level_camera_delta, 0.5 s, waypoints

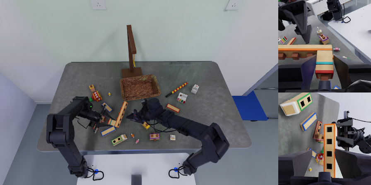R -51 796 349, -89 44 7, -45 -89 -11, 46. L -152 811 328, 92 34 -21, -32 29 -90, 31. Camera 955, 1 83 56, 100 -1 0

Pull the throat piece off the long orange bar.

R474488478498491513501 L494488492488489495469
